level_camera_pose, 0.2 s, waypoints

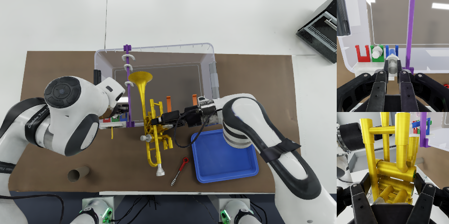R -41 584 30, -96 19 -20, 22 97 -14, 76. L -204 649 86, 0 100 1, 100 0 7, 16. Camera 891, 1 99 13, 100 -1 0
R490646257404519480522597486076 L449662272500600501600500507016

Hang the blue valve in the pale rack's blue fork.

R490646257404519480522597486036 L449663271500600501600500507000
